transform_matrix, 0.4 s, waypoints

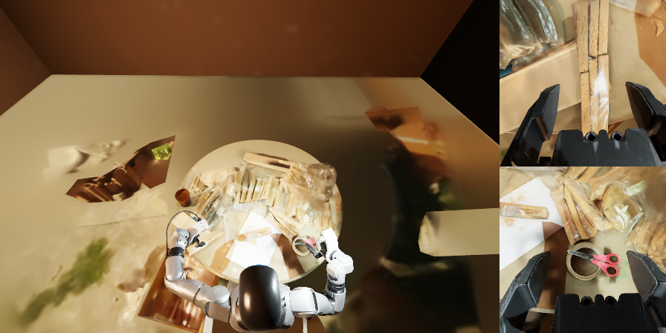R 241 -276 186, 73 32 -60, 38 -92 -3, 84. L 309 269 69, 25 -40 -88, -84 -54 0, 71. Camera -64 55 1100, 63 -4 -77, -4 -100 2
right matrix: 0.566 0.379 0.732 0.241 0.206 -0.925 0.320 -0.276 0.798 -0.031 -0.602 0.186; gripper: 0.084
left matrix: 0.476 -0.843 0.249 0.309 -0.745 -0.537 -0.395 0.269 0.467 0.003 -0.884 0.069; gripper: 0.071

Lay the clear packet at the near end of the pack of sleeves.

right matrix: 0.566 0.379 0.732 0.241 0.206 -0.925 0.320 -0.276 0.798 -0.030 -0.601 0.186
left matrix: 0.407 -0.878 0.252 0.310 -0.740 -0.479 -0.473 0.276 0.536 0.006 -0.844 0.098; gripper: 0.075
